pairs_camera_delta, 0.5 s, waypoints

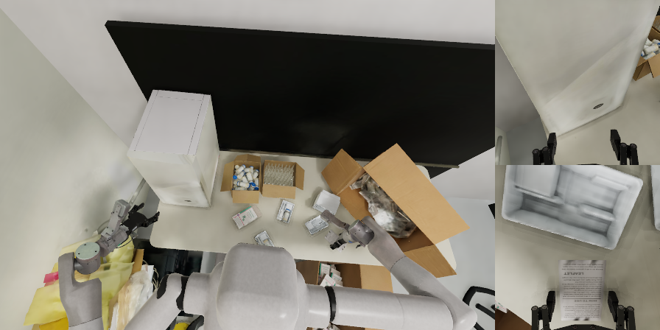R 443 374 1098, -2 43 90, 73 -61 31, 69. L -398 184 897, 34 -40 85, 89 42 -16, 70. Camera 1164, 2 -44 -90

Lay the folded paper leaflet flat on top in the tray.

R: position x=+0 y=+5 z=+9 rotation rx=+0.0 ry=+0.0 rz=-0.1 grip=-20
